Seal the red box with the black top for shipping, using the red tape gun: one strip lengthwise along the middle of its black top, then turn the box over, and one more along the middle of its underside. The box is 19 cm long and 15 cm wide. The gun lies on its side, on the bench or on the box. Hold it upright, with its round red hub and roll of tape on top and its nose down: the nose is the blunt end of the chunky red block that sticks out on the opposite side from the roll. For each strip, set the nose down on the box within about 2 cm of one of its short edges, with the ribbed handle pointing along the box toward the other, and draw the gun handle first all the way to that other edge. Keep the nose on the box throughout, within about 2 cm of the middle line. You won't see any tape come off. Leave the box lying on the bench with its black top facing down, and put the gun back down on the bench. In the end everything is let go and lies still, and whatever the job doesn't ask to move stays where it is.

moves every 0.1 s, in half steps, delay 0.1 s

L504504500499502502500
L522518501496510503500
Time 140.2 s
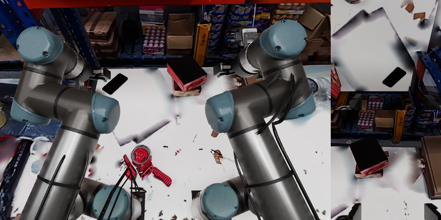C557 R554636372499586550600500504088 L433639370498587549400499498087

L546538500493520505500
L576562498485534510500
L609588493481548515500
L637614483476564519500
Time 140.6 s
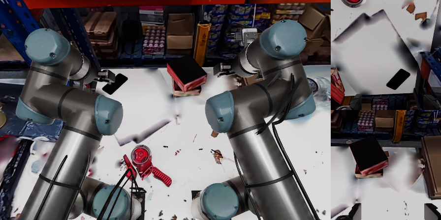C557 R554636372499586550600500504088 L437642370499589546400497505087

L660636469471576523500
L675654450469588528500
L685668428467600535500
L642632436476580528500
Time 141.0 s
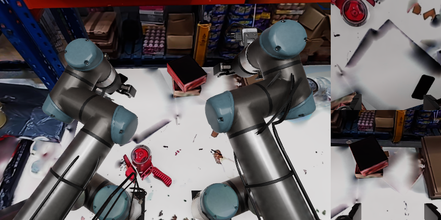C557 R554636372499586550600500504088 L456657367503593536407490535087

L638640418474586531500
L631646401475592534500
L633662377474604540500
L626674357472614546500
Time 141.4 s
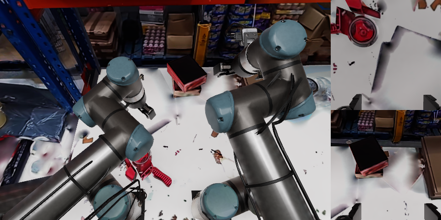C557 R554636372499586550600500504088 L474675358502597524428485568087

L591636383480590537500
L574634376481594540500
L555632373482596541500
L543638366482604545500
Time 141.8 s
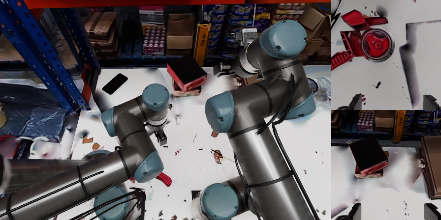C557 R554636372499586550600500504088 L487693343493599515465484592087

L526638364483608548500
L511632371485608549500
L494622385489604546500
L485608403492596544500
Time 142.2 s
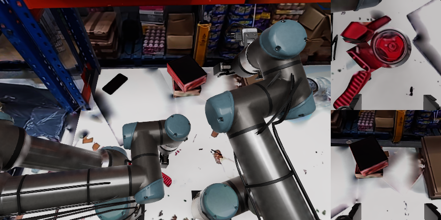C557 R554636372499586550600500504088 L491709326481597514510488599087

L477592421494584540500
L474576438497572535500
L476558455498558529500
L481540472500542521500
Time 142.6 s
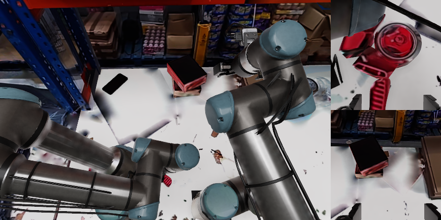C557 R554636372499586550600500504088 L489721316471594520546496588087

L486526483500528513500
L493514492501516507500
L496508495500508504500
L498504499
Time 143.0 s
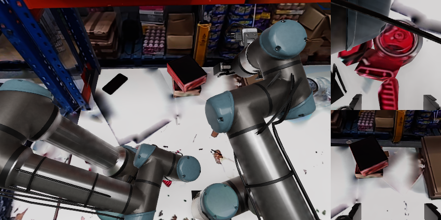C557 R554636372499586550600500504088 L488725313468592524558500581087

hold
hold
hold
hold
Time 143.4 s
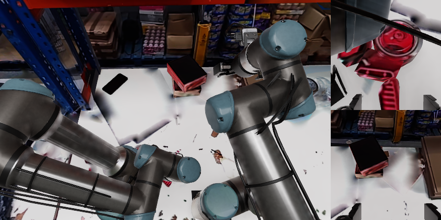C557 R554636372499586550600500504088 L487725313467591524560500580087

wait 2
L495508502
L488516505504500502500
L480522507504502505500
L477528508504502505500
L479532509504502505500
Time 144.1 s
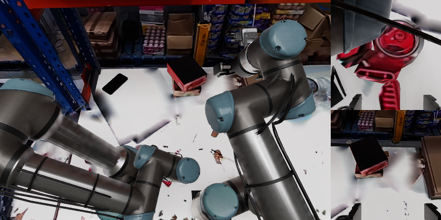C557 R554636372499586550600500504088 L486727314466591525560500580087

L479534509
L483536511
L483536511
L485536510
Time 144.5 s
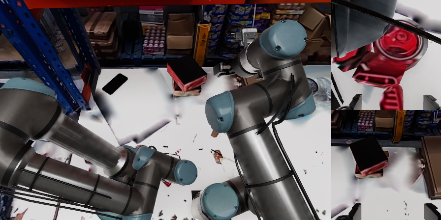C557 R554636372499586550600500504088 L484731315465590526560500580087

L485534510
L488530509
L489528508
L490524506
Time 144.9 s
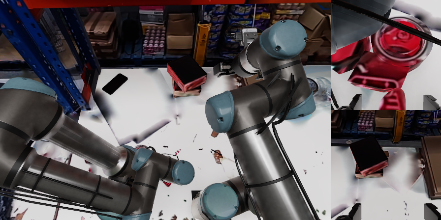C557 R554636372499586550600500504088 L482735316465590527560500580087

L492520507
L493514505500500500460
L496508503500500500460
L497504501500500500460
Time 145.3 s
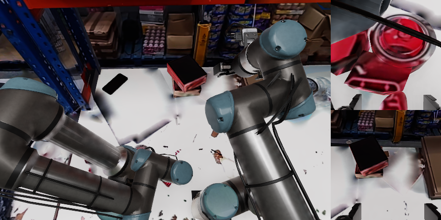C557 R554636372499586550600500504088 L481737317465590527560500580087

hold
L500502500500500500460
L500500500500500500460
L500500500500500500460
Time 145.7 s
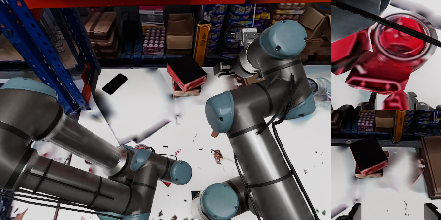C557 R554636372499586550600500504088 L481738317465590527560500580047

L500500500500500500460
L500500500500500500461
L500500500500500500461
L500500500500500500461
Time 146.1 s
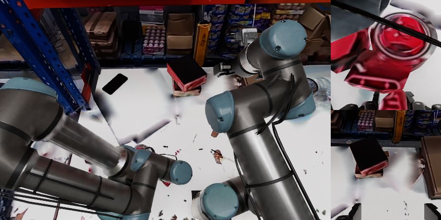C557 R554636372499586550600500504088 L481738317465590527560500580039

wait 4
L500488500
L500478500
L503468504499502497490
L507462508497504494490
L510462515497506489490
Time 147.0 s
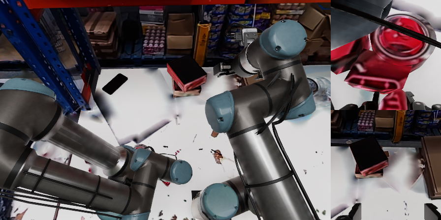C557 R554636372499586550600500504088 L481736317465590527560500580039

L514462521495508484490
L516464525494510481490
L517466527495510479490
L519466528495512479490
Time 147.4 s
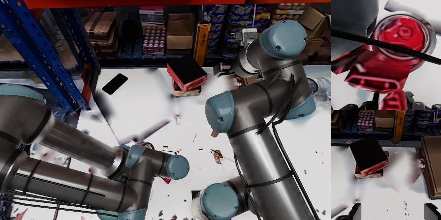C557 R554636372499586550600500504088 L482732319471592526563498578039

L518466530495512479490
L520466529494512478490
L520464529494512478490
L520464529494512478490
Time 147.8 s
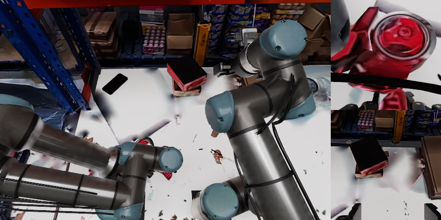C557 R554636372499586550600500504088 L484728322480595525566494575039

L520464531494512478490
L520464531495512477490
L520464531495510477490
L520464529495510477490
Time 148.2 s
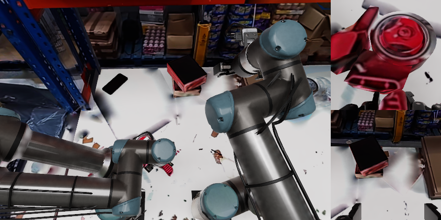C557 R554636372499586550600500504088 L486724326489597523569491572039

L520464529496510477490
L520464529495512479490
L520464529495512479490
L515472522495510484490
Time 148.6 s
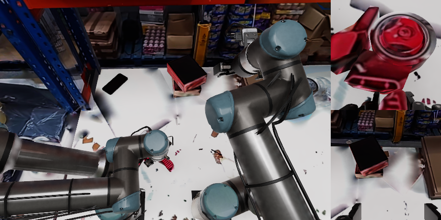C557 R554636372499586550600500504088 L488720329499598521571486569039

L511480517498506487490
L508486511499504493490
L506492506
L504494502
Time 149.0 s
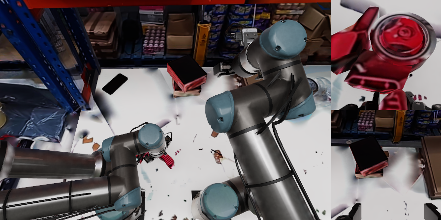C557 R554636372499586550600500504088 L489718332505598520573483567039

L504496502
L502496501
hold
hold
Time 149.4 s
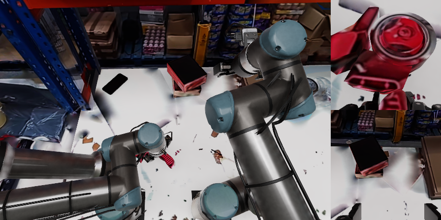C557 R554636372499586550600500504088 L490717332506598520573482566039

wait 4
L502500501
L511494504499498497490
L527484513499498493490
L546472520500496487490
L566460534503496481490
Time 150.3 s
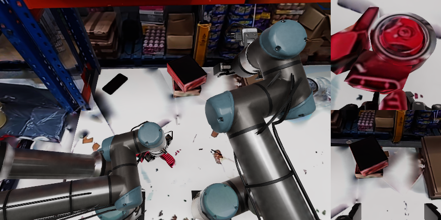C557 R554636372499586550600500504088 L491716332507598520572481567039

L585448544503496477490
L603436558506496472490
L617426573508494468490
L630416591511494463490
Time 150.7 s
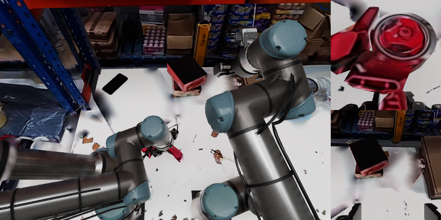C557 R554636372499586550600500504088 L500710337516596521569474568039

L641408609515492460490
L647404628517492457490
L650400647520492454490
L649398665525490454490
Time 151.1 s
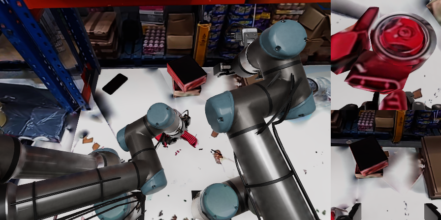C557 R554636372499586550600500504088 L517700349530591527561460568039

L641400684529490452490
L633402700533490452490
L619406713537490452490
L601412724539488453490
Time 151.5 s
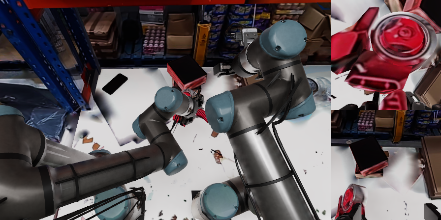C557 R554636372499586550600500504088 L534688370546580538549441565039

L582420731543488455490
L559430735546488457490
L537440734549486461490
L515452729550486463490
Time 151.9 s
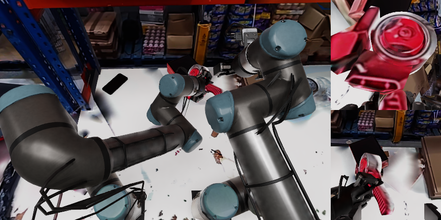C557 R554636372499586550600500504088 L546677398557562553533423555039

L492464721550486466490
L471476708551484469490
L452486693551484473490
L437496675550484475490
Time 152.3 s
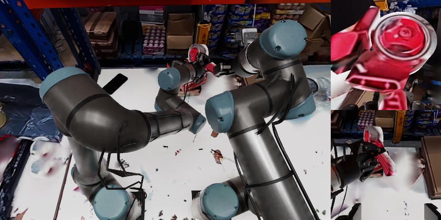C557 R554636372499586550600500504088 L546672424562541567517410539039

L427504656550484479490
L419510636546486482490
L415516615544486485490
L415520597539486487490
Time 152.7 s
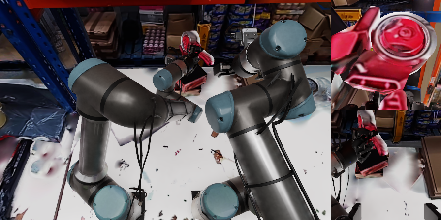C557 R554636372499586550600500504088 L539672444560520578506402521039

L420522580535488490490
L428522561530490491490
L441518545523492495490
L456514531518494496490
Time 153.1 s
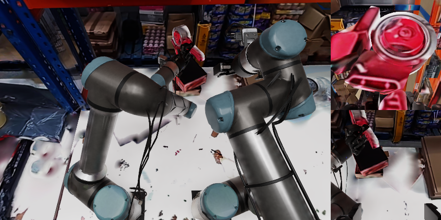C557 R554636372499586550600500504088 L529674455556506583501400506039

L472510519511496497490
L483506511507498499490
L490504506
L495502502
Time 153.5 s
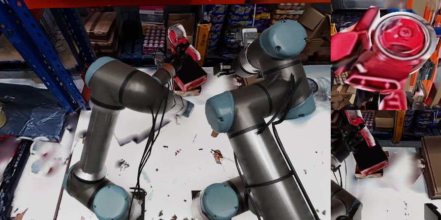C557 R554636372499586550600500504088 L525676457554500584499400501039

hold
hold
hold
hold
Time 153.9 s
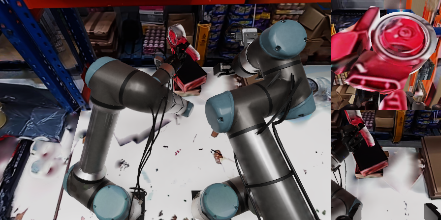C557 R554636372499586550600500504088 L525676458554500584499400500039

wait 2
L502508501
L502514501
L502518501
L502518501
L502518501
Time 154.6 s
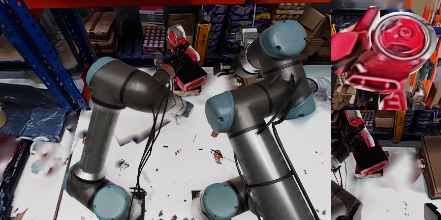C557 R554636372499586550600500504088 L525677458554500584500400500039

L502516501
L502516501
L502514501
L503512499
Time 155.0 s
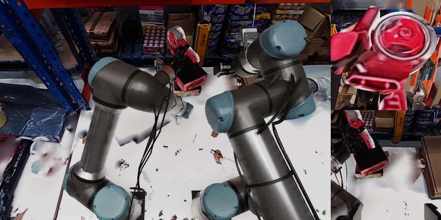C557 R554636372499586550600500504088 L525679458554500584500400500039

L503512499
L503510499
L502508501
L504508502
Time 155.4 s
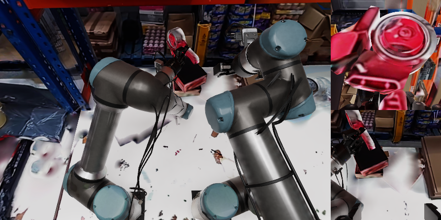C557 R554636372499586550600500504088 L525681458554500584500400500039

L504506502
L502506501
L503506499
L503506499
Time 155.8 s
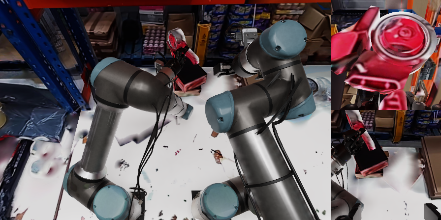C557 R554636372499586550600500504088 L525682458554500584500400500039

L503508499
L503508499
L503508499
L502510501
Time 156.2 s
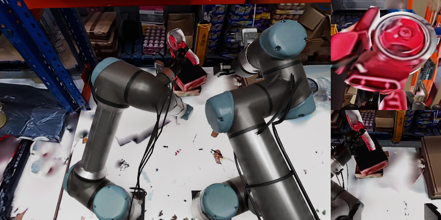C557 R554636372499586550600500504088 L525683458554499584500400499039

L502510501
L502508501
L502508501
L502506501
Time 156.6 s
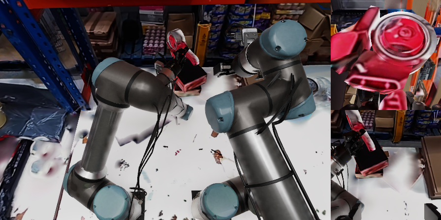C557 R554636372499586550600500504088 L525683458554499584499400499039

L502506501
L502506501
L502506501
L502506501
L502506501
L502506501
L502506501
L502506501
L502506501
L502506501
L507504490494500499490
L512502482492500498490
L518502471492500498490
L524502465494500499490
L525504461
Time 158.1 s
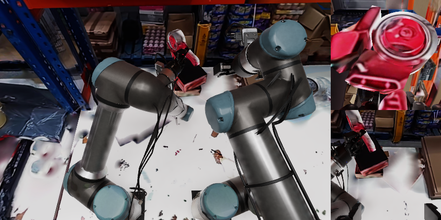C557 R554636372499586550600500504088 L525683456554500584499400501039

L526504460
L527504458
L527502458
L527502458
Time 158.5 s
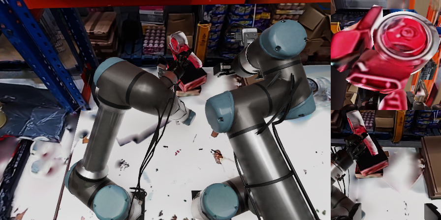C557 R554636372499586550600500504088 L528683452554500584499400501039

L527502458
L526502457
L526502457
L526504457
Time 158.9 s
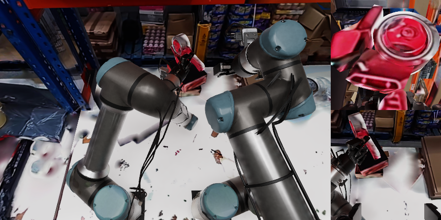C557 R554636372499586550600500504088 L531683447554501584499400502039

L526504457
L527504455
L527502455
L527502455
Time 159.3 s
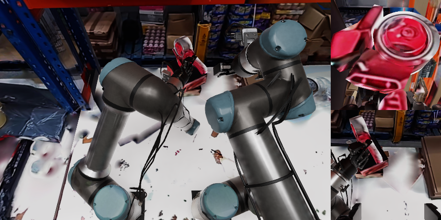C557 R554636372499586550600500504088 L533683442554500584499400501039

L526502457
L527502458
L527502458
L527502458
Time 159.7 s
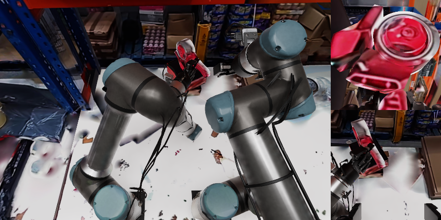C557 R554636372499586550600500504088 L536683437554501584499400502039

L526502457
L526502457
L526502457
L526502457
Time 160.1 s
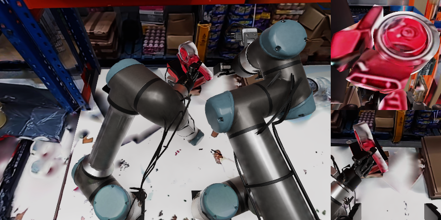C557 R554636372499586550600500504088 L539683432554501584499400502039

L526502457
L526502457
L526502457
L526502457
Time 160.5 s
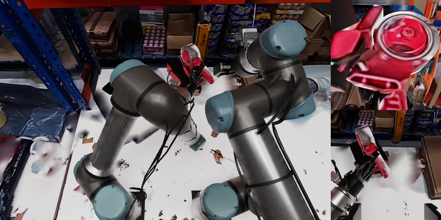C557 R554636372499586550600500504088 L542683427554501584499400502039

L526502457
L525502459
L524502461
L522502464
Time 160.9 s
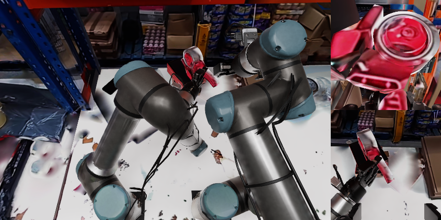C557 R554636372499586550600500504088 L545683422554501584499400502039

L521502466
L518500471
L517500473
L512488482
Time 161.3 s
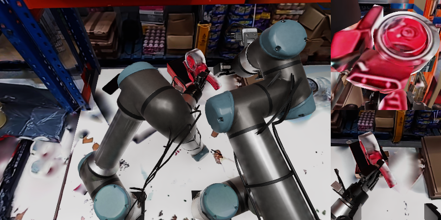C557 R554636372499586550600500504088 L547683418554501584499400502039

L508478486
L504466493502502501490
L502458496
L500456504512508511490
